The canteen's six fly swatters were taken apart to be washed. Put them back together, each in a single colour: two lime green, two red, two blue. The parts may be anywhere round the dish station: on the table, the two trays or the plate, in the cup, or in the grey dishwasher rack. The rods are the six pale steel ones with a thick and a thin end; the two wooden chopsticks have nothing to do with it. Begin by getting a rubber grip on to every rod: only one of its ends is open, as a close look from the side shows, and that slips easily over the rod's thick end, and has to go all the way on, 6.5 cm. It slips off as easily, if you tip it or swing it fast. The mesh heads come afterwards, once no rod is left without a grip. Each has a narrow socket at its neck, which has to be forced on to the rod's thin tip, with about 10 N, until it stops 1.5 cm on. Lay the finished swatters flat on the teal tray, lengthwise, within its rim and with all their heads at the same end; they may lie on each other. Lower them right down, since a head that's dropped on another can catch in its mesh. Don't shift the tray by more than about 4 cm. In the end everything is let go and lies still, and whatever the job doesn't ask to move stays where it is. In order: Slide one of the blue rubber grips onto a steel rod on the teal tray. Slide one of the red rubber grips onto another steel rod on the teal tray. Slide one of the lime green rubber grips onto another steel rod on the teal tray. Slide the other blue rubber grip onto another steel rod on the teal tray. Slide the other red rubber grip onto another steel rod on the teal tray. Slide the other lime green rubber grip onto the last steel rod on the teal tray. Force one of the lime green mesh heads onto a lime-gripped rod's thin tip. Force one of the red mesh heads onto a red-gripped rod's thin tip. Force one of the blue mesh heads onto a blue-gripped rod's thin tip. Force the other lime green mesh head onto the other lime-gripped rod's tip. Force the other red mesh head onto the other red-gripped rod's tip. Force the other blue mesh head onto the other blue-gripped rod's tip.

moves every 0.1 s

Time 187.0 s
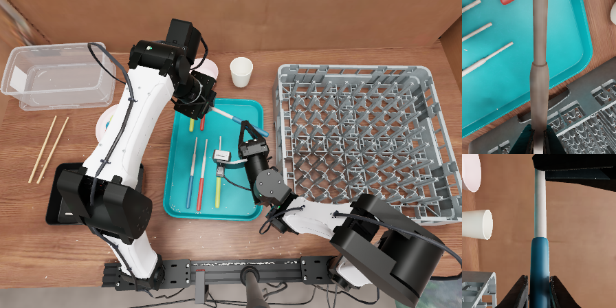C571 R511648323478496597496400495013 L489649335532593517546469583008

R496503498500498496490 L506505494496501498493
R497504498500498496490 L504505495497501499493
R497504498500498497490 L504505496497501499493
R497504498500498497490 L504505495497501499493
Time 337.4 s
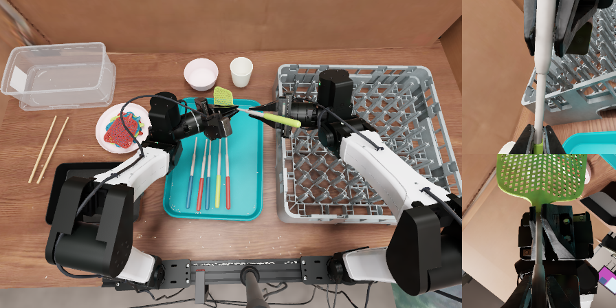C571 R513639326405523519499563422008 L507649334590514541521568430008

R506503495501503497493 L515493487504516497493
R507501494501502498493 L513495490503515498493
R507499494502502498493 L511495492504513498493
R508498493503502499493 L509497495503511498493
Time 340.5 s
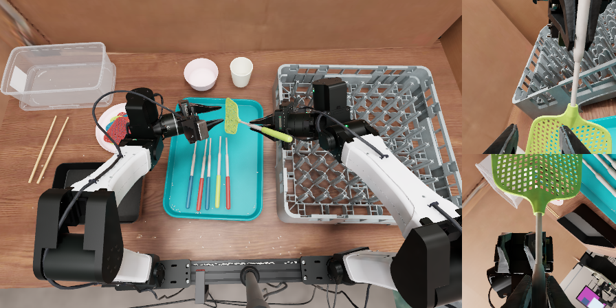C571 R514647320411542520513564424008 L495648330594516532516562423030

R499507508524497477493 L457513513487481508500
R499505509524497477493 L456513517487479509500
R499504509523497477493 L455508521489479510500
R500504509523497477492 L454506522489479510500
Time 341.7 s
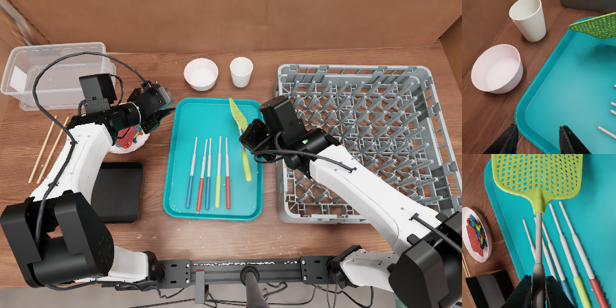C571 R509663318451578538570562463009 L459658343558560555550527418030

R507508508519500476492 L449523516480477509500
R508512507518500475492 L448522515481476510500
R510516506517501474492 L448523514481476510500
R509519506516501474492 L448523513480476510500
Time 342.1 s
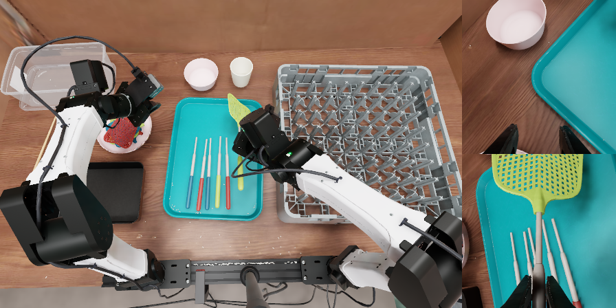C571 R508665318466579551583551476009 L447662348542574552563517425030

R510521506516501473492 L447523512480476509500
R510520506516501473492 L447523512480476510500
R511519505516501473492 L447522511480476510500
R511517505516501473492 L447522510480476510500
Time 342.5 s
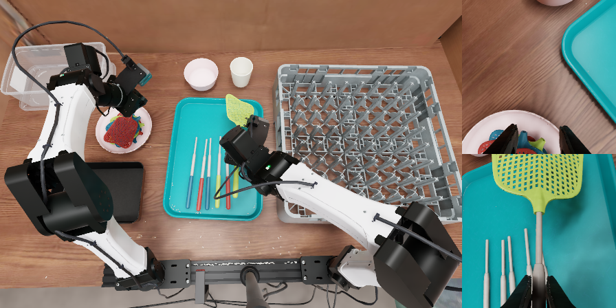C571 R507672317483577561593533485009 L435666353526587543576509435030

R511517505516501473492 L446523509481476510500
R511517505517501473492 L449526508481476510500
R511517504517501472492 L453529507480476511500
R512520504514502476492 L462535505480476511500
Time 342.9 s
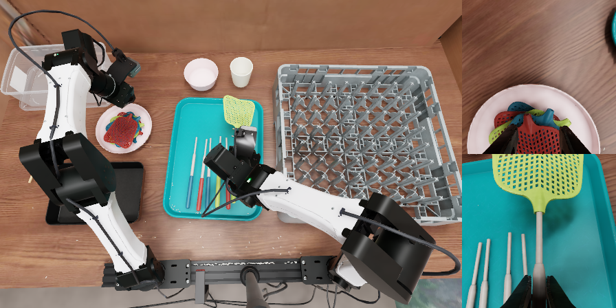C571 R506678317498570571599512492009 L424671358512595529587505450030

R512522505512502481492 L469540503481476511500
R513524505508502487492 L478532499486482509500
R513525503505502490492 L484521496491488507500
R511526502503502492492 L490510495495493505500
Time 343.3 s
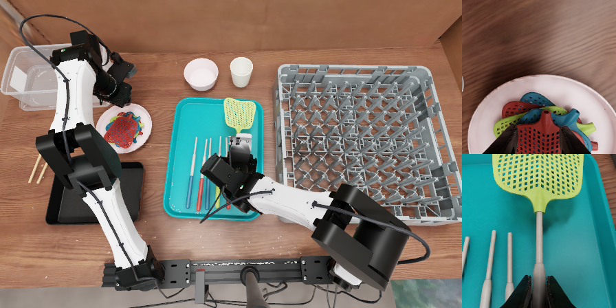C571 R507686318504565576600504492009 L418679359502598519593505463030

R509527501503501494492 L493506496496496504500
R509523499502500495492 L495507495496497503500
R511519497501499494492 L496508496496498503500
R509514498501500495492 L497509496496498502500
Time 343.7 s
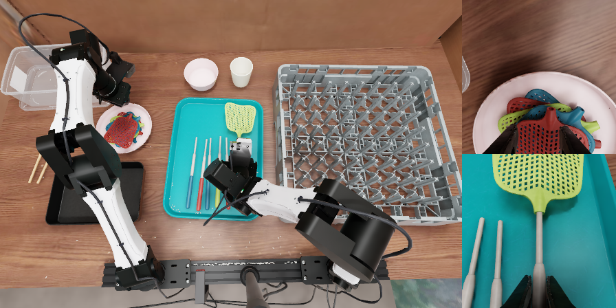C571 R508692318504564577600502493009 L417679359499598518594507466030

R507512500501500495492 L498508497497499501500
R507512500501501496492 L498504498
R507511500501501496492
R507508500501501496492
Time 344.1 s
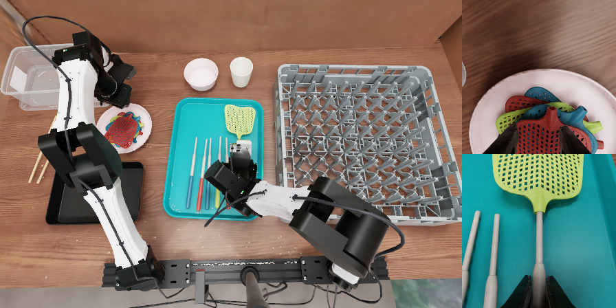C571 R508695317503564577600502494009 L416681358498599516594507466030

R507505501501501496492
R506504501501501496492
R506504501501502497492
R506503501501502497516
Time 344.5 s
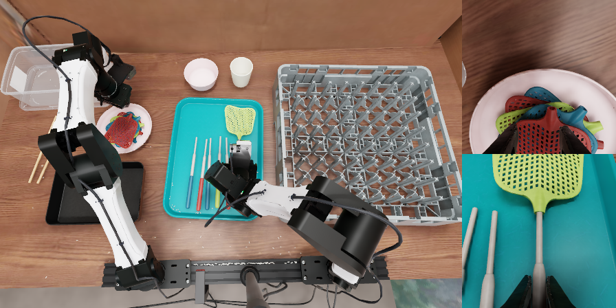C571 R508696317504564577600501494010 L416681358498599516594507466030

R505501501501502497516
R504500501501501498512
R503500501
R502501500
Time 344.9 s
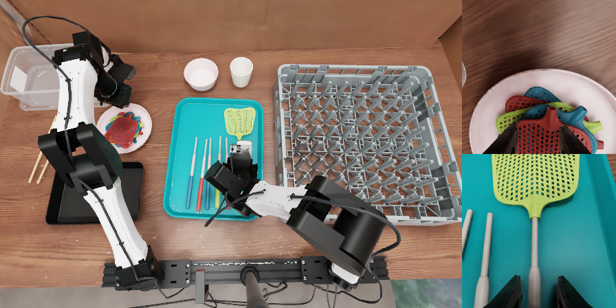C571 R509696318506563577600499493023 L416681358498599516594507466030

R502501500
R498491503
R495483507
R492480509
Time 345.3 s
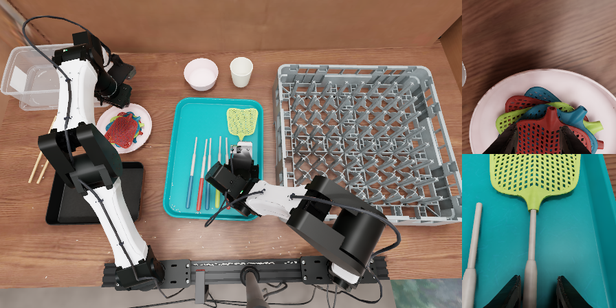C571 R510696317509565575600494494023 L416681358498599516594507466030

R483474507502499505500
R480474502501499505500
R480475501501499506500
R475476502502499509500
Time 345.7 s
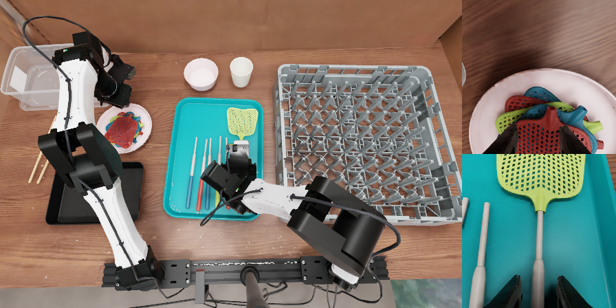C571 R509695316510567574599490495023 L416681358498599516594507466030

R476479502502499509500
R477481502501499509500
R477484501500499508500
R478486500500499508500
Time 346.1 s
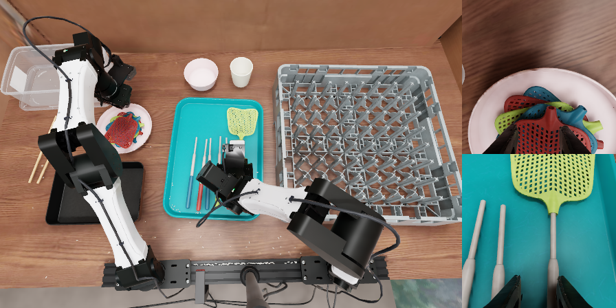C571 R506693316509567574600492496023 L416681358498599516594507466030

R477488500499499508500
R479490500499499508500
R482491501499500507500
R485493501499500506500
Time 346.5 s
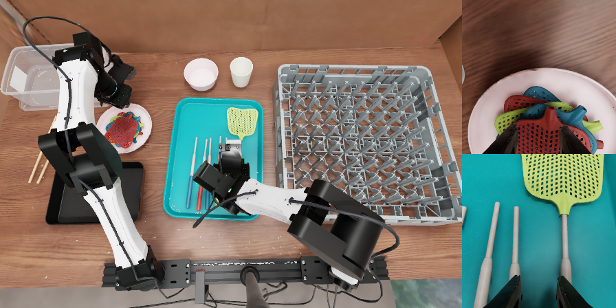C571 R503692315507567574600493497023 L416681358499599516594507466030

R487494501500500506500
R488495501500500506500
R488495501500500506500
R488495501500500506500
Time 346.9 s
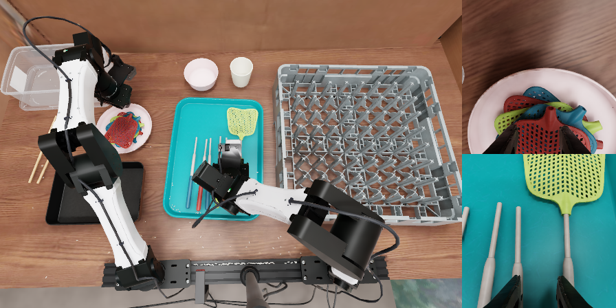C571 R502692315506568573600495497023 L416681358499599516594507466030

R489495501500499505500
R492496501500499504500
R496497501
R498497501
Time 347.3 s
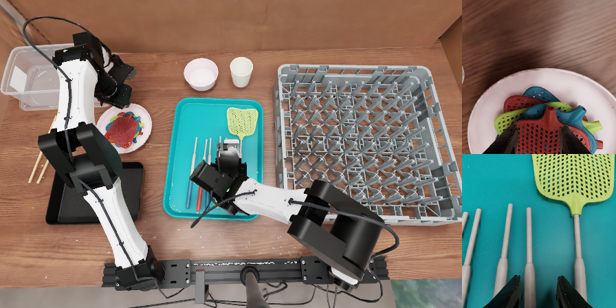C571 R500692315503568573600498497023 L416681358499599516594507466030

R499497501
R499497501
R500497501
R500498501
R500498501
R500498501
R501498501
R501498501
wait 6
L501507495499501498492
L502515489497502496492
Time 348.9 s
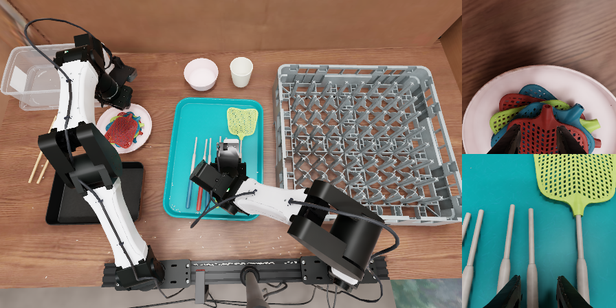C571 R500691315503568573600498498023 L417683356500599513594504466025

L502519488498502495500
L500515493500502496500
L497506497501502498500
L496502501503501499500
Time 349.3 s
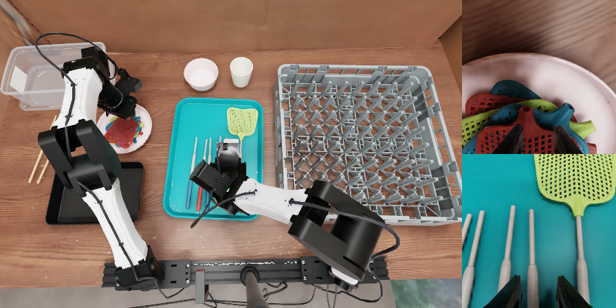C571 R500691315503568573600499498023 L419690352505600508593498464023

L496503504504501500500
L496503503
L496502503
L495502504
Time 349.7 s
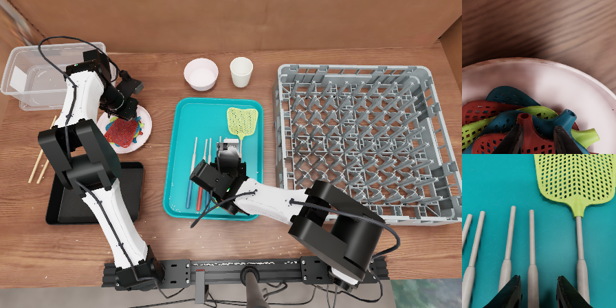C571 R500691315503568573600499498023 L419692352505599510593498463023

L495503504
L496504503
L496506503
L496505502
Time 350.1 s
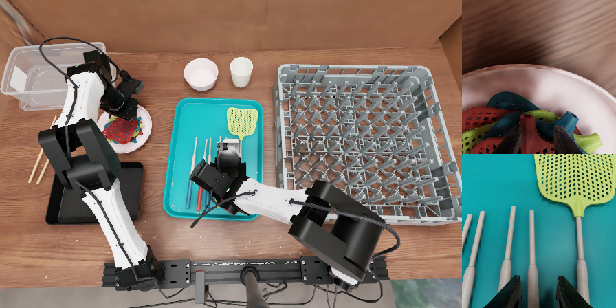C571 R500691315503568573600499498023 L419693353505599511593499463023

L496504501
L496504501
L496504501
L496504501
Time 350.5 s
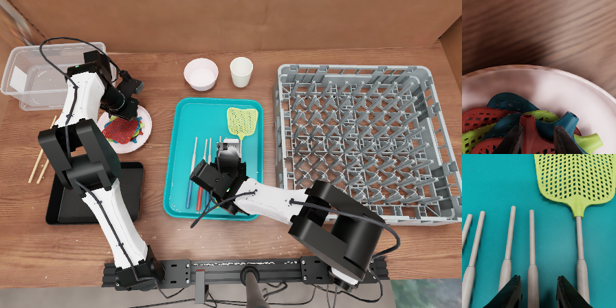C571 R500691315503568573600499498023 L419693353505599511593499463023

L496504501
L496503500
L496503500
L497502500
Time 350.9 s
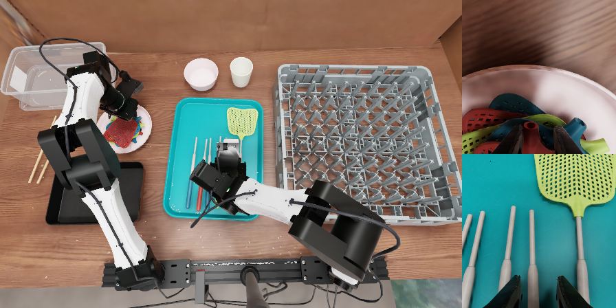C571 R500691315503568573600499498023 L419694353505599512593499463023

L498502500
L499502500
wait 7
R499508497500497499500 L500501500499500500491
R499515495500494499500 L500502500499500500491
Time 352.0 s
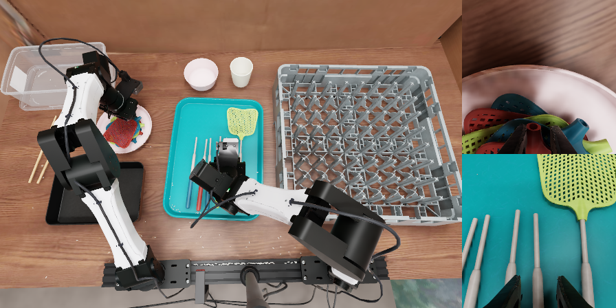C571 R499690316500566575600501499023 L418694354505599512593500463016

R503523494499495498500 L500502500499500500482
R506528493497496495500 L500502500499500500486
R505528494496498495500 L500502500499500500491
R507531494496498495500 L500502501500500500492
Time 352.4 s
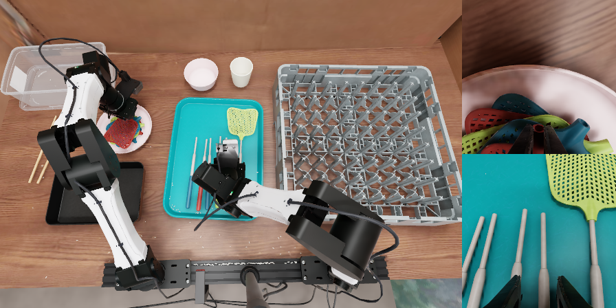C571 R498692316496565576600504502023 L418694354505599512593500463009

R508530494496499495500 L500501501500500500492
R509527493495499494500
R507523494496499494500
R507521494496499495500
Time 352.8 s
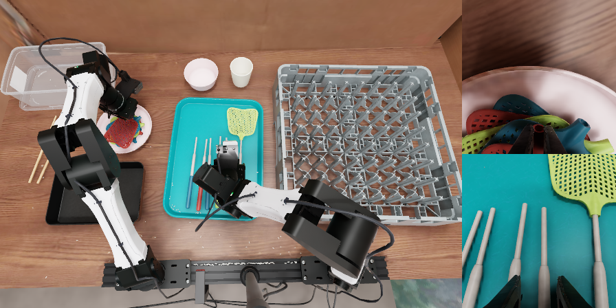C571 R498694316496565576600503503023 L418694354505599512593500463009

R507521494496500495500
R507522494496500495500
R506518495496500496490
R505511496498500497490
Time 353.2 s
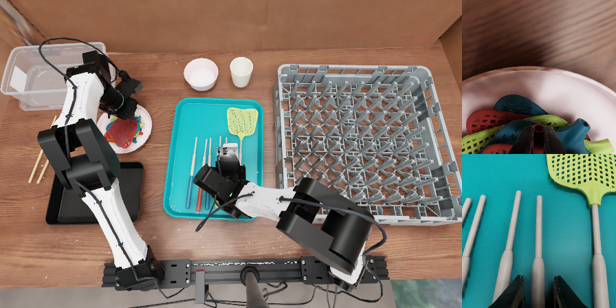C571 R499697315498566575600500503017 L418694354505599512593500463009

R503508497498500498482
R503508497498500498486
R502508497498499499492
R502508497498499499492
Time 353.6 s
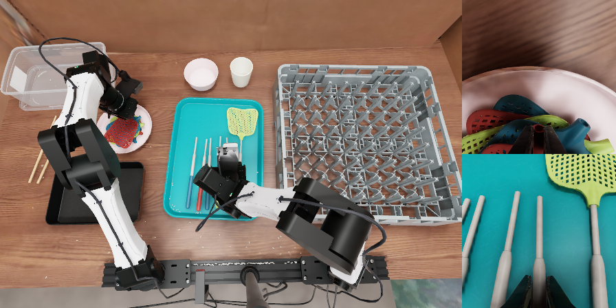C571 R499697315498566575600500502009 L418694354505599512593500463009

R499497500498499499492 L500494503
R495487504 L499487506
R492475506 L500471503
R490465508 L501456500
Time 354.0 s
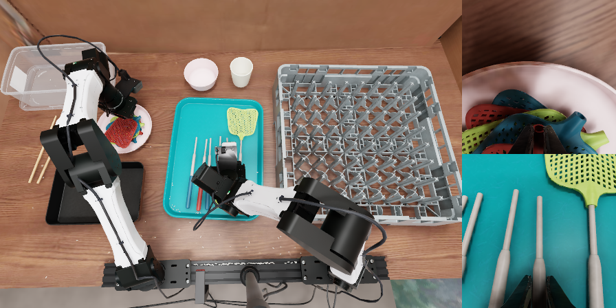C571 R499697315502569573600495503009 L418692353506600507593497463009

R492455507500500506492 L510452501510506501492
R494444506501499511492 L519451504518511501492
R494441509501499519493 L529451502522516500492
R495440512502500524493 L536453500523519499492
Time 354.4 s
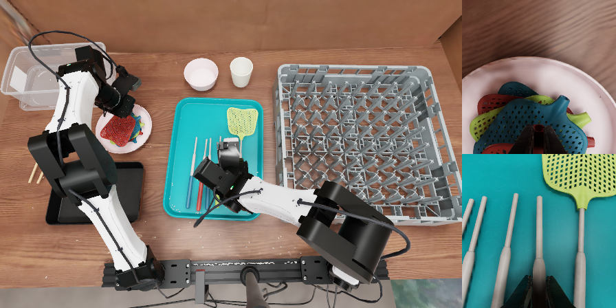C571 R501690314497574568600500504009 L420684353506598520590504457009

R501448509500500525493 L544461499522522499492
R502454507499499525493 L549468497520523498492
R501456506498498525493 L549470496520523498492
R500455506498498525493 L548469496521523499492
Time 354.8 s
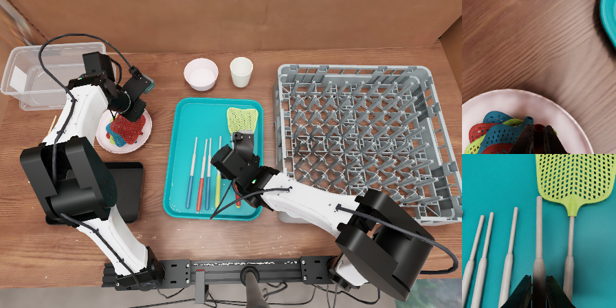C571 R504683315483576562598519503009 L432680353512592537580513441009

R499454506499499526493 L547467496522523499492
R500454505499499527493 L548468496522523499492
R500454505498499527493 L548469495522523498492
R501454504498499526493 L548470494521523498492
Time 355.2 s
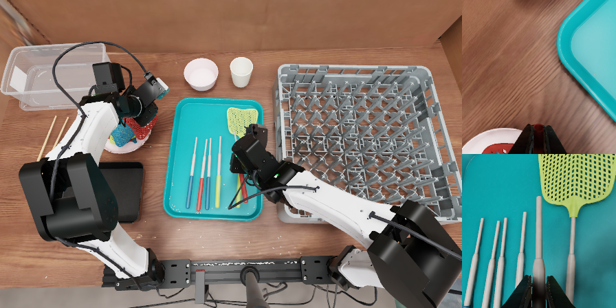C571 R507678315467576556592539501009 L444676353522582553567527431009

R500453504499498526493 L549470493521523498492
R500453503499498526493 L549469493522523499492
R501453503499498527493 L549470492522523499492
R501453503499498527493 L549470491522523499492
